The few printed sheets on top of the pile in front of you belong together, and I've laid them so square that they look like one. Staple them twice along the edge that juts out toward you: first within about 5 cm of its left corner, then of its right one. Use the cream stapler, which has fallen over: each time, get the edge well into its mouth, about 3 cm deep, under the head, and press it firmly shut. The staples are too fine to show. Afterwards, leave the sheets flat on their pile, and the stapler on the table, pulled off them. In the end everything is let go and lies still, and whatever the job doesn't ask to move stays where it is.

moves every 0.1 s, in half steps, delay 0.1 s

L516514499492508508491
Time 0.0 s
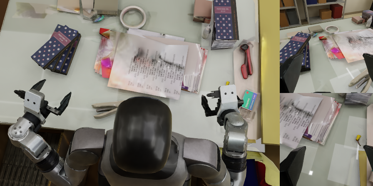C571 R562762342487563577599502515081e564745270 L442740340545525586588501453082e450750276

L532528499483516517491
L550542498473526529494
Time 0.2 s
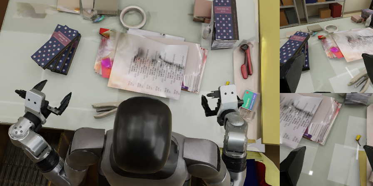C571 R562762342487563577599502515081e564745270 L443741339546528584587501451077e450750275

L560548497470532533500e461464474
L564554495468534536500e453456478
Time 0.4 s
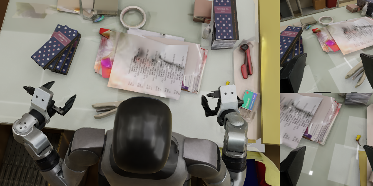C571 R562762342487563577599502515081e564745270 L447745339550539577583504444074e447748273

L570552495468536534500
L570550497469536531500
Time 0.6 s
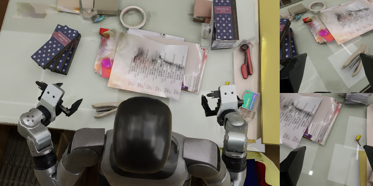C571 R562762342487563577599502515081e564745270 L453750339552553567576507435074e443744272

L564556495466534534500
L562556495466532534500
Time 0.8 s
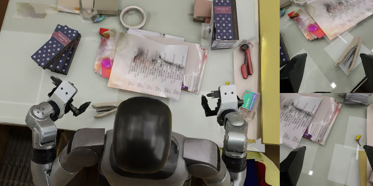C571 R562762342487563577599502515081e564745270 L459754338553564555567508426074e439741274

L560558493466530534500
L560560489464530534500
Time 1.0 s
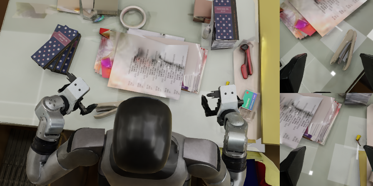C571 R562762342487563577599502515081e564745270 L464758339552574543558507419074e434738281

L557562487462530536500
L557572485462528536500
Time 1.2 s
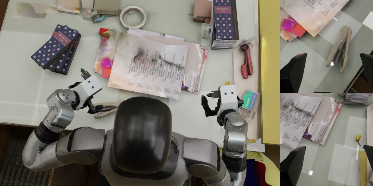C571 R562762342487563577599502515081e564745270 L470762339547582531548505413074e432737292

L555584479460528536500
L537580480469516525500
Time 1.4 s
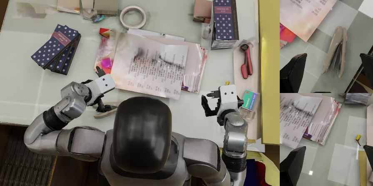C571 R562762342487563577599502515081e564745270 L476767339541589519539501408074e433736303

L519568483481508515500
L504538494492500506500
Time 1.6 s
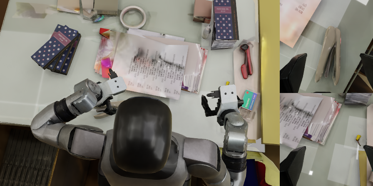C571 R562762342487563577599502515081e564745270 L480774337536593507534494406074e436737310

L500510508
L501498512
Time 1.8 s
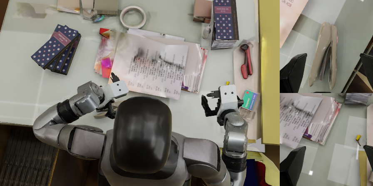C571 R562762342487563577599502515081e564745270 L480777335534594504534492406074e437738309

L501494514506498500500
L501494514506498500500
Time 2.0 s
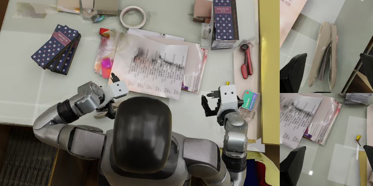C571 R562762342487563577599502515081e564745270 L480778335534594504534492406074e437738309

L501494512506498500500
L500494510
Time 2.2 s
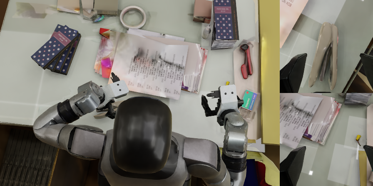C571 R562762342487563577599502515081e564745270 L480778336534594505534492406074e437738309

L500496508
L500496506
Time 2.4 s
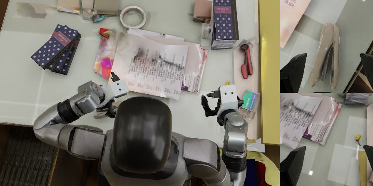C571 R562762342487563577599502515081e564745270 L480777336534594506535493406074e437738310

hold
hold
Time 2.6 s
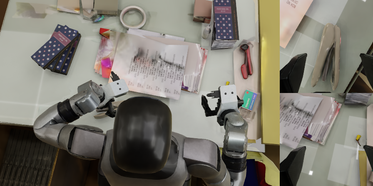C571 R562762342487563577599502515081e564745270 L480777337534594506535494406074e437738310

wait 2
L504518502500500502493
L508534504500500502493
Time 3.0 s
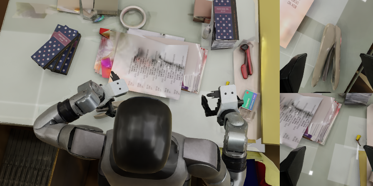C571 R562762342487563577599502515081e564745270 L480777337534594507535494407072e438738310

L512550501
L512554499
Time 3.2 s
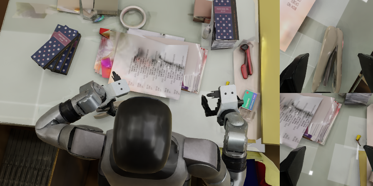C571 R562762342487563577599502515081e564745270 L481780338534594508535495407067e439740309

L510548500
L508540500
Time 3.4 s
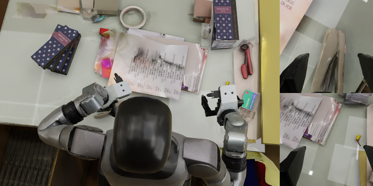C571 R562762342487563577599502515081e564745270 L482784338534594507535495407067e440742308

L506528498498500502495
L504520496498500502495
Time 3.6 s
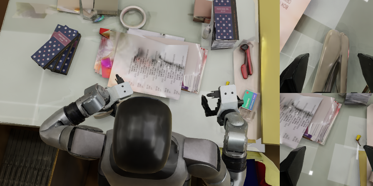C571 R562762342487563577599502515081e564745270 L483787339533594508536495407066e441743308

L502512494498500502460
L500508494498502502460
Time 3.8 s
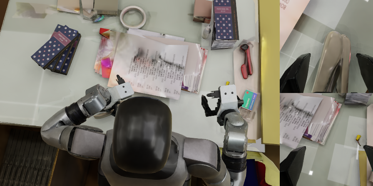C571 R562762342487563577599502515081e564745270 L483788339533594508536495407057e441743308

L500506494498502502460
L498506494498502502468
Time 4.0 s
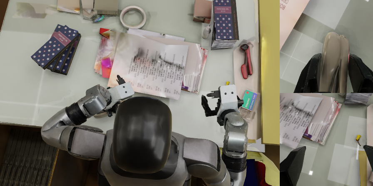C571 R562762342487563577599502515081e564745270 L484788339533594508536495407033e441743308

L498506494498500502469
L498506494498500500469
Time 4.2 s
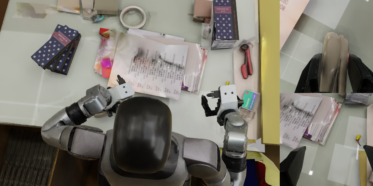C571 R562762342487563577599502515081e564745270 L484788339533594508535495407032e442743308

L498504494498500500469
L498504494
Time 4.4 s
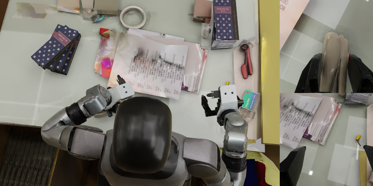C571 R562762342487563577599502515081e564745270 L484788339533594508535496406032e441743308

L498504494
L498504494
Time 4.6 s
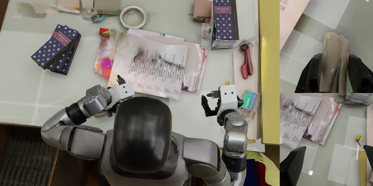C571 R562762342487563577599502515081e564745270 L484788339533594508535496406032e441743308

L498504494
L498504494
L498504494
L498504494
L498504494
L498504494
L498504494
L498504494
L498504494
L498504494
R488498503504486490481 L498488494
R478496505509470482481 L498472494
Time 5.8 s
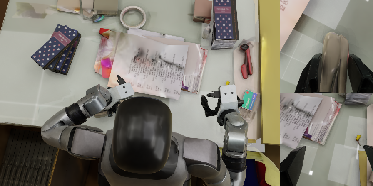C571 R562762342487563577599502515078e564745269 L484788339533594508535496406032e441743308

R464492508515454471489 L504444498508506498490
R459488512520446465500 L516420505522514493490
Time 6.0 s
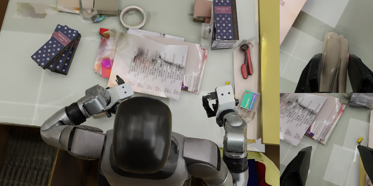C571 R560762342483562577597495525064e566743267 L483786338531595508536496407032e441742309

R453486514522440463500 L524436507535522488490
R451486514522438461500 L530458507543528486490
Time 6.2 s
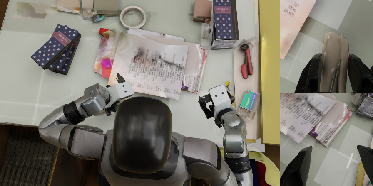C571 R556761343477560576590484540063e569739266 L484780338534593512532501405032e440741309

R451486512520438461500 L533476512551530486490
R452490510520440461500 L535474520557532485490
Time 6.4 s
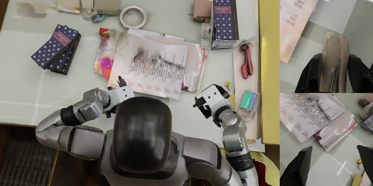C571 R552760344469559575578471555063e572736266 L485778338538591520525511404032e438741306

R454488510520440463500 L539476516555534483490
R454490508520440463500 L541474516555536483490
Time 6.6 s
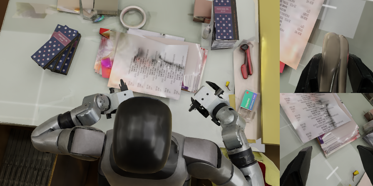C571 R548759345462559572563460566063e575733268 L487778339542586530517525405032e435740302

R456490508520440461500 L541474514557536483490
R456492508520440461500e528470547 L539476512557534483490
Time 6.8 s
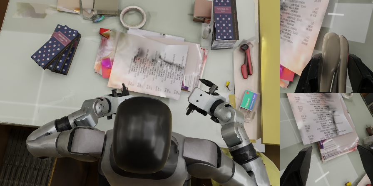C571 R544758345456559568546450573063e578731271 L490776340549578538510538408032e433738298

R456492508518440461500 L541476510555534483490
R456494506518440461500 L541476510553534483490
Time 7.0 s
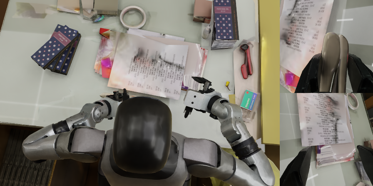C571 R540757346451560563525441577063e580729275 L492775341556570545503552415032e432736295

R456496504518440461500 L538476506553534483490
R460498504518440459500 L536480502551534486490
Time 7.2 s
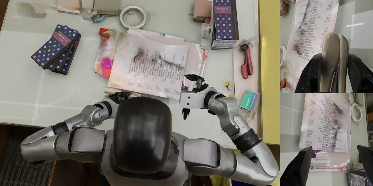C571 R535756347446563557504435576063e582727281 L495774343562560550498565424032e431735294

R462498506518442459500 L534480500551534486490
R464498506518442459500 L534482498551534486490
